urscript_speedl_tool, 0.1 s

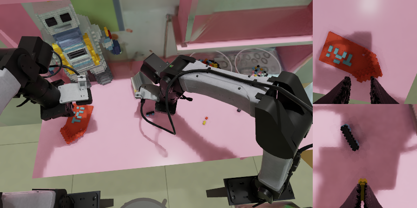R 27 648 295, -11 99 6, 19 -4 98, 6. L -259 545 236, 13 99 3, 28 -1 -96, 24. Camera 704, 0 90 43, 100 0 0

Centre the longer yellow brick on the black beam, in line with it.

speedl(in_tool([0.052, 0.005, 0.014, 0.07, 0.00, -0.45]), a=5) # right
rq_move(250) # right
speedl(in_tool([0.000, 0.000, 0.000, 0.00, 0.00, 0.00]), a=5) # left
rq_move(189) # left
